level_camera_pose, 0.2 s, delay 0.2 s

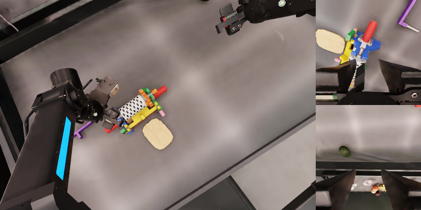R 175 439 308, -23 87 43, -87 2 -50, 46. L -162 629 99, 19 98 9, -87 13 48, 46. Camera 767, -1 98 19, 100 1 0
R544610327477587543413502450046 L460657275519598509413513548046

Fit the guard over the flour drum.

L439665266502599514402504481027
